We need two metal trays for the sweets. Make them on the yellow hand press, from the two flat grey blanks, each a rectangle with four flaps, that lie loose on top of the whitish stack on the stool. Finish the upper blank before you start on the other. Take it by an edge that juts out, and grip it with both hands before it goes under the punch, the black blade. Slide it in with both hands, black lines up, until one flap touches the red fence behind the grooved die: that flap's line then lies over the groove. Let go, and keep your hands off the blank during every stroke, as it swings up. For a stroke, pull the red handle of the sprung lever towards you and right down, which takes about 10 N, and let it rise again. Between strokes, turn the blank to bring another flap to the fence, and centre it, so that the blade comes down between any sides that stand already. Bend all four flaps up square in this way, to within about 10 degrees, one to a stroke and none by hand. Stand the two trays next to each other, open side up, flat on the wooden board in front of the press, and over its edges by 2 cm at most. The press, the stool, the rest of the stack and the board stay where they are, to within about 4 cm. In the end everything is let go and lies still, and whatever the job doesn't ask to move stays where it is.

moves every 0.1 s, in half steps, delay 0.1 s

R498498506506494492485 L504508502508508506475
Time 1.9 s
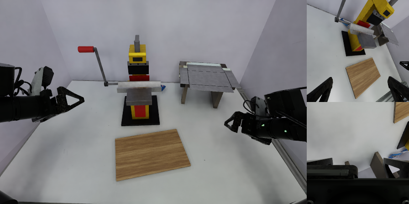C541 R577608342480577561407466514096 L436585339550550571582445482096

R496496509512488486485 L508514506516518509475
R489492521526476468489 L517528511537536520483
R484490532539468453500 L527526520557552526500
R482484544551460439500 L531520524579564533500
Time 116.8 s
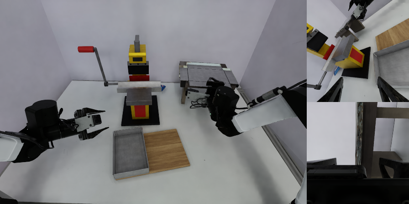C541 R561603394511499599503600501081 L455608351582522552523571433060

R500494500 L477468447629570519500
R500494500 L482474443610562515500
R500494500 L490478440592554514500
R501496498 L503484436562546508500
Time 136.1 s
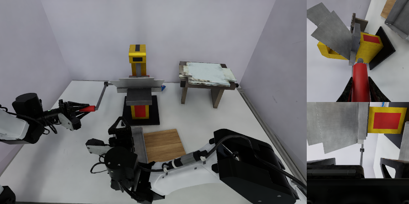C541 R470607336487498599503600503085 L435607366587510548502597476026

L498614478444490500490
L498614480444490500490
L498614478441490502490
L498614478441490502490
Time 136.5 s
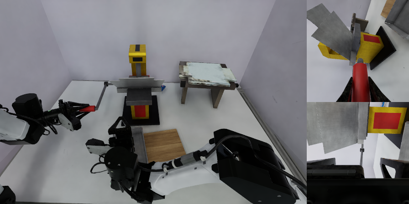C541 R470607336487498599503600503085 L435607366587509548502597477025

L498614478439490501490
L498620480439490501490
L498620480439490501490
L498620478439490501490
L498616478439490501490
L498614478439490501490
L500500500500500500490
L500500500
L500510500
L500512500494500500490
L500508494461494501490
L500502485426490500490
L499456497430490501490
L498418510447492502490
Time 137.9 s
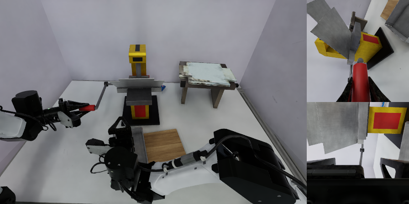C541 R470607336487498599503600503085 L435604367586515549502594467025

L497410527459496500490
L495418537466498499490
L497418555470500499490
L494412573477502499490
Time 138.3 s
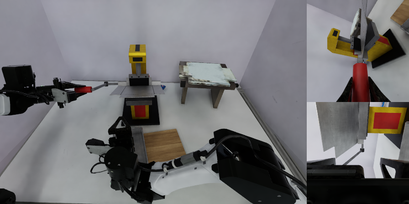C541 R470607336487498599503600503085 L434588373584521549503590457025

L493418590481502499490
L494430599483502499490
L494452599483502499490
L493466601483502499490
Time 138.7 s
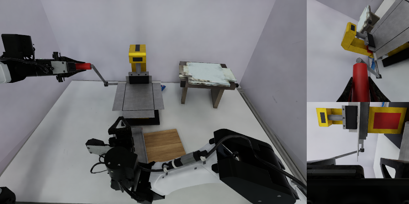C541 R470607336487498599503600503085 L433570390584522549503589454025

L494484588486502498490
L495496576486502498490
R506500511500502500500 L497508549486502498490
R513500525500506500500 L497514533486502498490
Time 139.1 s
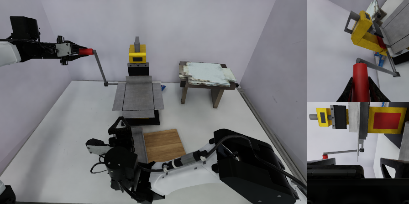C541 R470607336487498599503600503085 L432564405584523549503588453025

R526500547500510500500 L498520514486502498490
R538500570500516500500 L500522504487502499490
R544500577500518500500 L499522502487502499490
R544500572500516500500 L499522502489502500490
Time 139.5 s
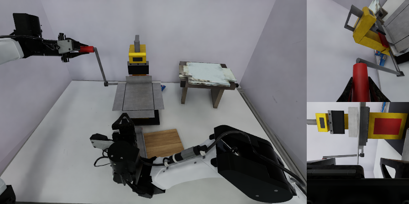C541 R473608342492498600503600503085 L432563408584523549503588452025

R531500552500512500500 L499522502489502500490
R520500534500508500500 L499522502492502499490
R508500516 L499522502492502499490
R503500508 L499520502492502499490
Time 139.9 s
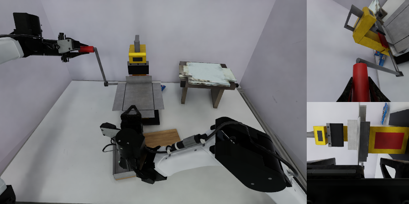C541 R479608350499498600503600503085 L432563408584524549504587451025

R500500504 L499520502492502499490
R500500504 L499520502494502500490
R500500504 L499520502
R500500504 L499520502
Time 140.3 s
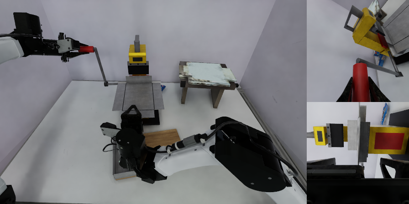C541 R479608351499498600503600503085 L432563408585524548503587450025

R500500504 L499518502
R500500504 L499518502
R500500504 L499518502
L499516502
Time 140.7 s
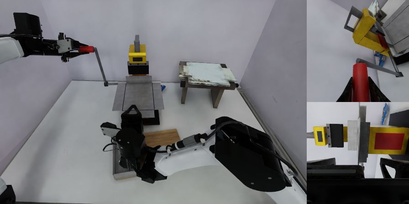C541 R479608351499498600503600503085 L432563408585524547503587451025

L499516502
L499516502
L499518502
L499516502
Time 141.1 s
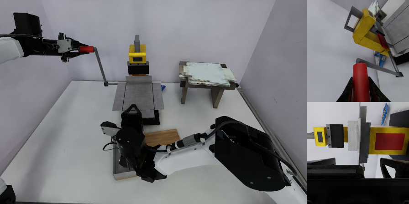C541 R479607351499497600503600503085 L432563408585524547503587451025

L499516502
L499516502
L499516502
R498500499500498500460 L499516502496498500540
R498500499500500500460 L499516502496498500540
R498500499500500500460 L499516502496498500540
R498500499500498500460 L500482500508500501535
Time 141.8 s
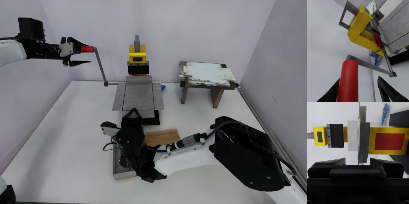C541 R479608351499497600503600503044 L432570408585527545504582444063

R501500498500498500460 L502456494514500502530
R501500498500500500478 L502454494514500502518
L502454494517500501500
L502454494515502500500
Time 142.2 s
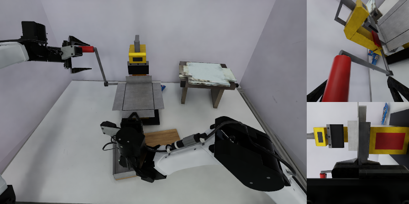C541 R479607351499497600502600503002 L432572409585528545504581442094

L504454495515502500500
R500494496 L495460491513502501500
R501486492 L488468488509502499500
R502472479 L471474481506502500500
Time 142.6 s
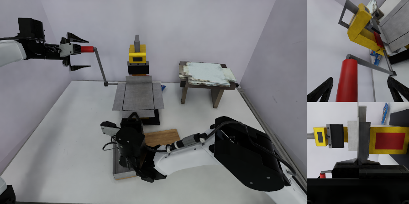C541 R479607351499497600502600503002 L431568408584527547504584446094

R506458470500500500500 L457478473
R511444448501498503500 L448482463
R516430429501496507500 L450486453499506497500
R527422414504486510500 L477504447503512497500
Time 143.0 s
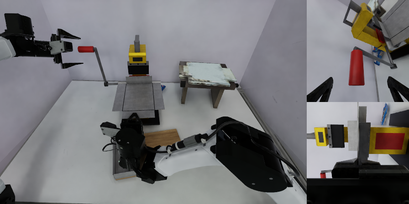C541 R479607349499498600502600502002 L424564406583526550504586450094

R534414412506478518500 L503522441506518496500
R550414426507460520499 L538552435510526496500
R559410442509446525499 L556564437521530496500
R560410464509432530499 L568570435528532496500
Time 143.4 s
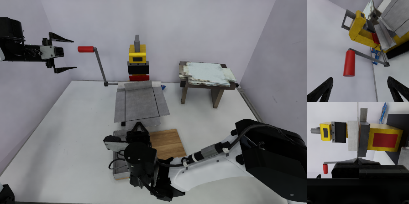C541 R486605336487500599508600501002 L422566397584524548502588452094

R552412478510424532499 L575564434534532497500
R546416499510418532500 L576554432538534496500
R545418512512416533499 L571550432541532495500
R536420517514412530499 L566550430539530495500
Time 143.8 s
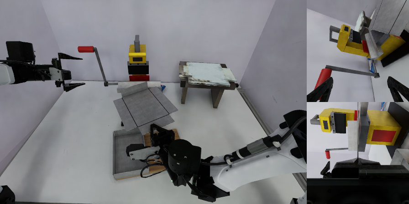C541 R499604334458502590508600501002 L432578386590519540497592462094

R526424515515408528499 L561554430536528496500
R515428517516402524499 L562556428534528497500
R509432515517398522499 L563556426532528496500
R503436519518396520499 L560556428530526495500
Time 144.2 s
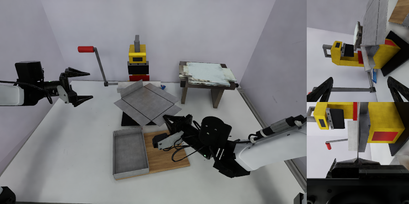C541 R509604345431503572504600500002 L440588376594513532495597477094

R498442521519394517499 L559554431528524494500
R485448537517392516499 L548546446521520496500
R482456544514392512499 L538542460514516497500
R483466536511404509499 L536536480505512498500
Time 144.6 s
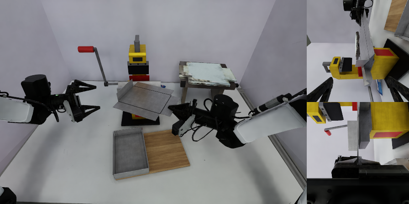C541 R515605358409501541501600499002 L448593365597507524495600492094

R490478524507418505499 L542532493499508497500
R492484499505438504499 L565530505492506499500
R493488486503454503499 L583532515489504500500
R493486475503468503499 L584524522489500500500
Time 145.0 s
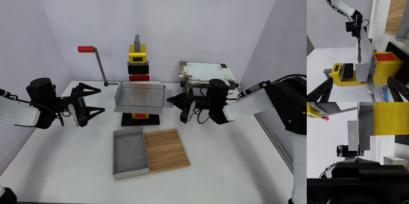C541 R515606367401499511499600498002 L454594363598505519495600498094

R495484476503478503499 L576516531491496501500
R495484481503484503499 L553514533489492500500
R495484485503488503499 L537516531489492500500
R496484488503490503499 L522522524488492502500
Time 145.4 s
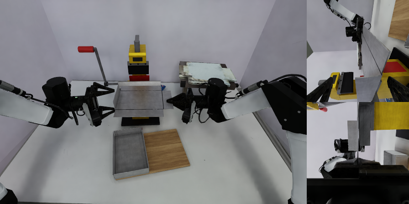C541 R515606366400499503499600498002 L465594364598505517495600499094

R496484490503492503499 L514526519488494502500
R497484492503492503499 L511526515488496502500
R498484495 L509526515488498502500
R498484499 L510526513488498502500
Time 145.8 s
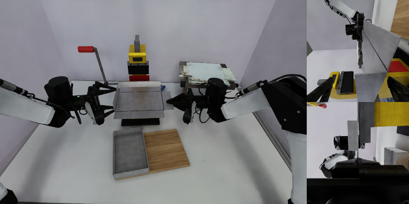C541 R515606364400498500498600497002 L466594365598505519495600498094

R499486502 L510524513488498502500
R500486504506504502499 L509524510488498502500
R500488506506504500499 L505518504491500501500
R500488506506504500499 L504508502
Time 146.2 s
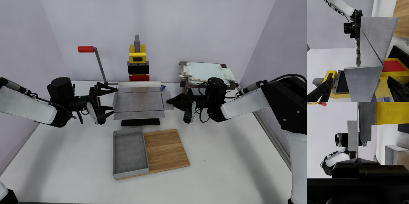C541 R515605364400498498498600496002 L467596367598506520495600495094

R500490504506504500500
R500490504
R499492502
R499492502
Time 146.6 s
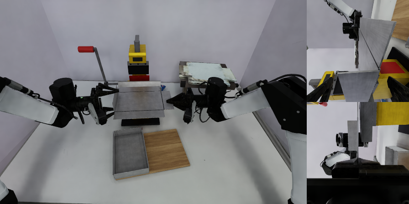C541 R515605364400498498498600497002 L468597367598507519495600493094

R500492500
R501492498
R501492498
R502492496
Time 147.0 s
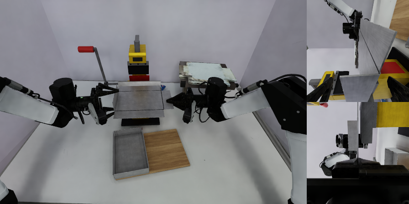C541 R515605365400498500498600499002 L468597367598507519495600493094

R502492496
R501492498
R501496498
hold
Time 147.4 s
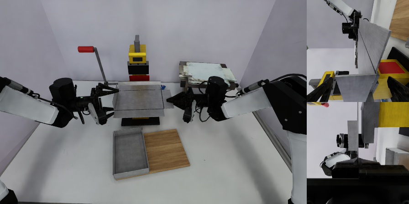C541 R515604365400498500498600499002 L468597367598507519495600493094

R501504498
R501504498
R500504500
R500504500
R500504500
R500504500
R500504500
R500504500
R500504500 L498496499500500500460
R500504500 L498492499500500500460
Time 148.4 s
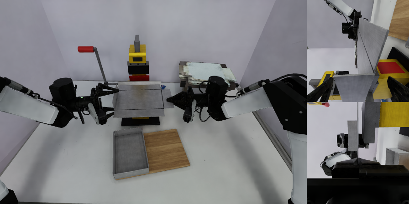C541 R515604365400498500498600499002 L468597367598507519495600493088

R500504500 L498492499500500500460
L498494499500500500481
L498494499500500500487
hold
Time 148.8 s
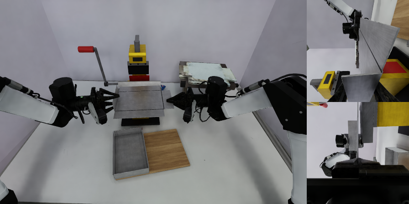C541 R515604365400499500499600497002 L468596367598506519495600494041

R498502510 L496500509
R495506522 L494502519
R492508546 L491506542
R489514569504498502499 L488512564498498499500
R488524577 L489522573
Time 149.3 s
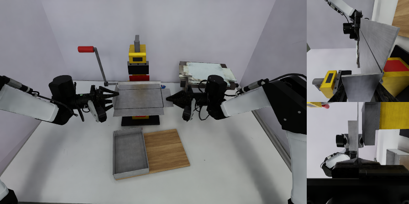C541 R514603367400497500497600499002 L467594370598505519495600497040

R490530572 L491532568491498501500
R492526555494496498500 L494528552488500502500
R495522543496496498500 L496524542490500502500
R496520531 L497522527490500502500
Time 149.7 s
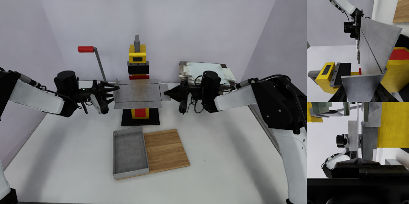C541 R513605378400497500497600500002 L466595380598505521495600498040

R498522521 L499524519488500502500
R499522513494498498499 L498526510489500500500
R499522508494498498500 L500526506489500500500
R499522508494498498499 L500524504489502500500
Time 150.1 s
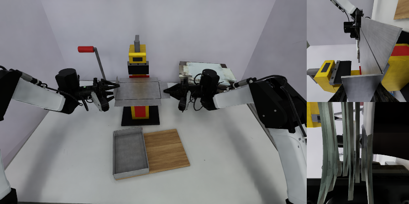C541 R513604380400496499496600501002 L466595383598505521495600498040

R499522508 L500524504489500500500
R499522508 L500524504489500500500
R498520504 L499522502491502501500
R498516504 L499518502491500501500
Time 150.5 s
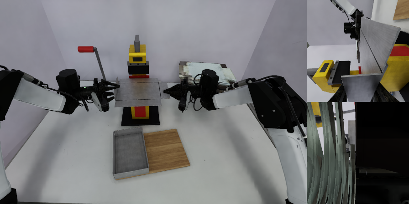C541 R513605381400497499497600500002 L466596383598505521495600497040

R498510504 L499512502491500501500
R498504504 L498508504493498501500
L499506502
R501502503 L499506502
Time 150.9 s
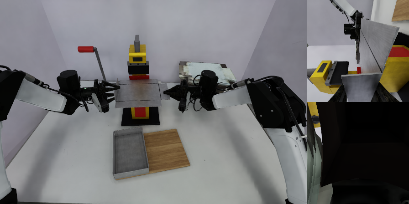C541 R513607381400497497497600499002 L466597383598505519495600496040

R501504503 L499506502
R501504503 L499504502
R499504502 L499504502
R499504502 L499504502
R501504503 L499504502
R501504503 L499504502
L499504502
L499504502
R499502502500500500540 L499504502497498501540
R499502502500502500540 L499504502497498501540
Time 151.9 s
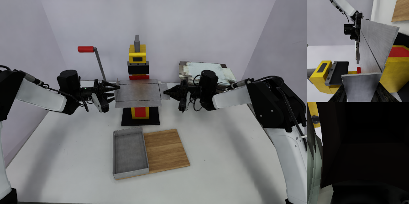C541 R513607381400497497497600498002 L466597383598506519495600496040

R499502502498500499540 L499496502504500500540
R500510494496498498540 L501482498514502497517
R501512492494496498540 L502478496519504497512
R501512492494496498527 L502478496519504497500
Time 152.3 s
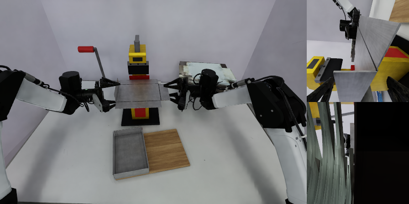C541 R512605382400497500497600501069 L465601384597509522494599485093

R501512492494496498506 L502480496516504498500
R501512492494496498500 L502484496514504497500
R501512492494498498500 L502490496509504499500
R500512494 L502494494507504499500
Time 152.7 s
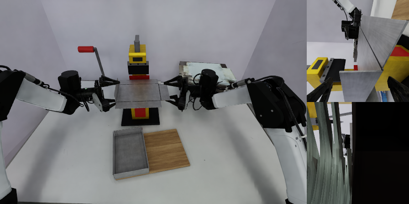C541 R512606382400497500497600501085 L465599384597507522495599490095

R500510494 L500498496
R502508494
R502506496
L500504500
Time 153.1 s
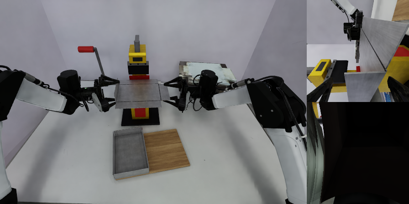C541 R513607382400498499498600499085 L466598383598506520495600494095

L500506500
L499506502
L499506502
L499504502
hold
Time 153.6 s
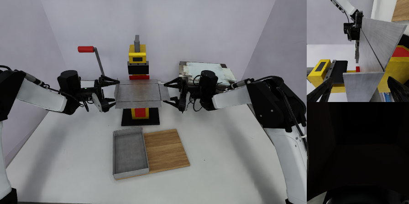C541 R513607381400498499498600498085 L466598383598506520495600493095

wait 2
R510490498 L486500503
R518482494 L472500506
R538478486 L442498510
R558468481 L418496514
R571450458507512503500 L404472512493498501500
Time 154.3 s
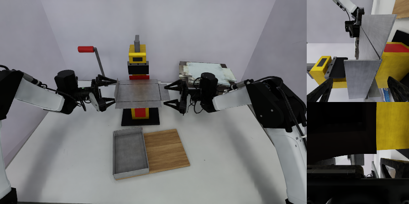C541 R515611379400499498499600494085 L460598385597506522496600493095

R576432441514522504500 L400448511491498501500
R545422406519540506500 L409402506484494502500
R516416394524558504500 L418354500484490502500
R466424395526574504500 L422324500476484501500
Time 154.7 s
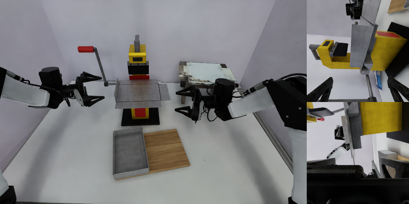C541 R525610370400502506501599489085 L445598389596508526495599486095

R425432404524584504500 L425322504465478501500
R392442438524592505500 L422358522446470499500
R386456466519602506500 L420396536432462498500
R387468505517612507500 L443448548432462498500
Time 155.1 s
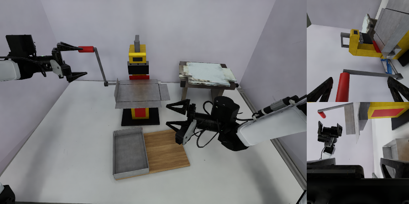C541 R513605345405504531503600495085 L432568393593510536496598482095

R391476524514622508500 L469488554434466497500
R386480546513626510500 L510534554443476496500
R383484553511628511500 L538554550456484497500
R406490561509626510500 L551544534471492497500
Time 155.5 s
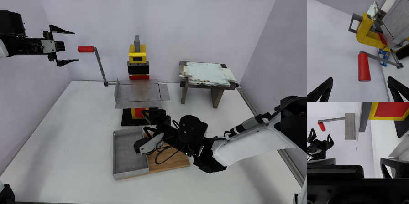C541 R486606340426503568504600500085 L424560403585520548502591459095

R434500566505622509500 L553520524484496498500
R480506565502604505500 L533496514494496500500
R512508555499582502500 L515484511
R533500542498558499500 L505482509
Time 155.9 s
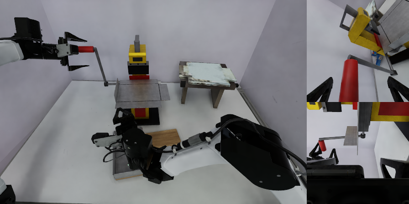C541 R467608347464498593502600503085 L431567406585525546502586449095

R527488524501536503500 L507482505
R521486513500522504500 L507484505
R512486507501514507500 L507484503
R506486507501510507500 L507486503
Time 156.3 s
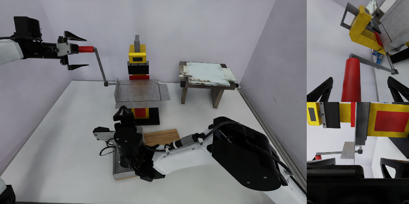C541 R470609351480499598505600502085 L430567407585525547503586449095

R504484506503508508500 L506490500
R502486505501506507500 L504494500
R501492503502502505500 L503496499
R499496502
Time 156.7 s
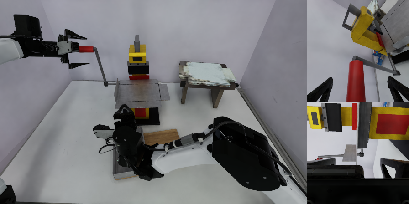C541 R470608351483498599504600502085 L431565407584525547503586449095

hold
hold
R499494502
R499492502
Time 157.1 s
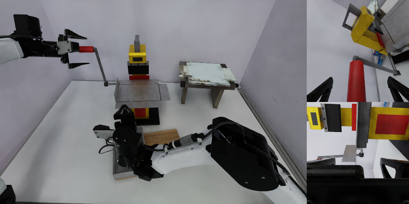C541 R470608351484498599503600502085 L431565407584525548503586449095

R499494502
R499496502
hold
hold
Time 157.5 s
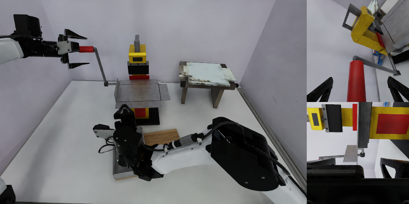C541 R470608351484497599502600503085 L431565407584525548503586449095

hold
L500500500500502500460
L500500500500500500460
L500500500500500500460
